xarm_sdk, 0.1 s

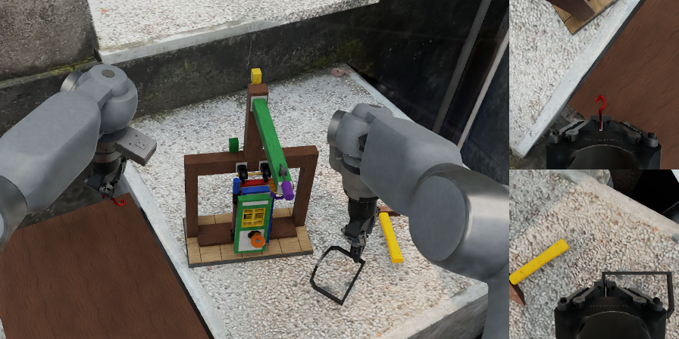R 609 -292 45, -9 -12 -99, -82 57 0, 5. L 742 184 76, 24 9 -97, -87 46 -17, 4. Camera 2 3 869, 71 -10 -69, -7 -100 7
right.set_servo_cartesian([609.1, -292.2, 45.1, 180.0, -8.7, -124.4])
right.set_gripper_position(40)
left.set_servo_cartesian([742.3, 183.6, 76.5, -170.0, 11.2, -116.2])
left.set_gripper_position(37)

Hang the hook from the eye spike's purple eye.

right.set_servo_cartesian([605.1, -281.8, 62.3, 178.4, -1.2, -122.8])
right.set_gripper_position(0)
left.set_servo_cartesian([714.6, 159.2, 120.6, -166.8, -0.4, -114.8])
left.set_gripper_position(0)
